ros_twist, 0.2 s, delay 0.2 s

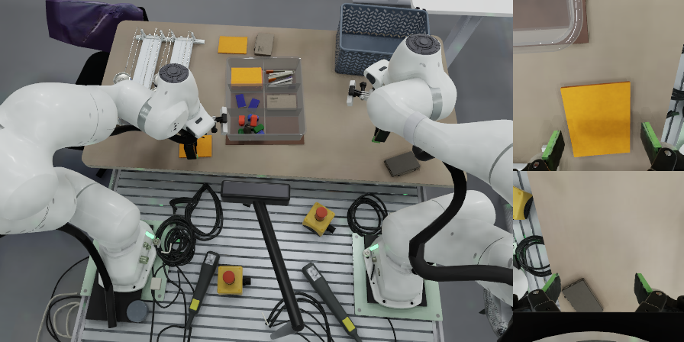R 306 -316 131, 0 0 -100, 99 -11 0, 84. L 278 217 16, 0 0 -100, -99 -10 0, 88. Camera -281 -1 1082, 41 2 -91, 6 -100 1

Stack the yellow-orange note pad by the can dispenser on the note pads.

right_twist: {linear: {x: 0.008, y: 0.016, z: -0.002}, angular: {x: -0.01, y: 0.01, z: 0.01}}
right_gripper: {position: 0.083}
left_twist: {linear: {x: 0.000, y: 0.000, z: 0.000}, angular: {x: 0.00, y: 0.00, z: 0.00}}
left_gripper: {position: 0.088}
